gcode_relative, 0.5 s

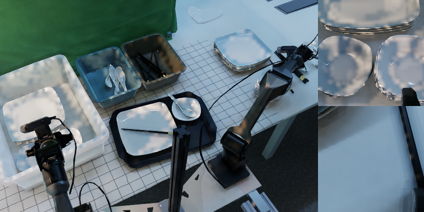R 283 -803 21, 35 -15 -92, -40 -92 0, 21. L 230 296 255, 71 0 -70, 1 -100 1, 29. Camera -410 213 1142, 55 -27 -79, -44 -90 0

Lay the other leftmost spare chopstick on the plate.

T1 G91 G1 X0.6 Y0.4 Z-4.5 A0.4 B0.2 C-0.1 S16.1
T2 G91 G1 X0.0 Y0.0 Z0.0 A0.0 B0.0 C0.0 S29.7
